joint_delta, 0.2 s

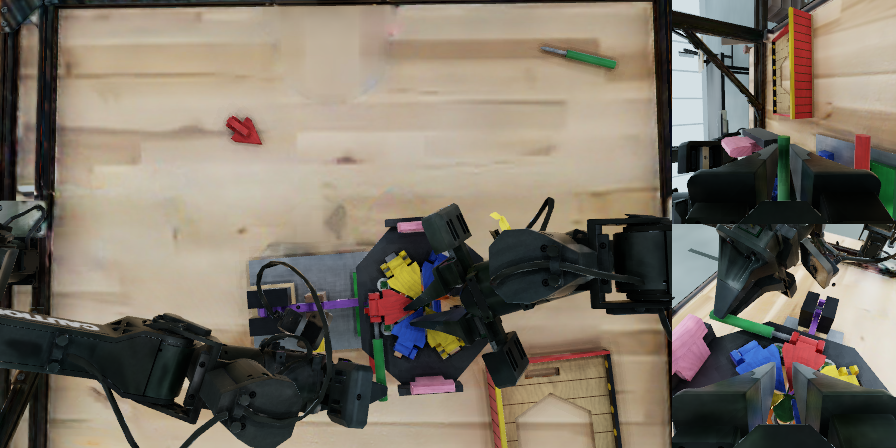R joints 1 77 45 -5 -17 164, -58 -69 183, -31 77 -56, 91 41 5, 13. L joints -18 101 61 10 -5 -101, -144 -23 169, -19 -85 -50, -3 51 -86, 10. Camera 3 -4 870, 5 3 -100, 0 -100 -3

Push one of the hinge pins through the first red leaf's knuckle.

R500500500500500500499 L507498499495504506490
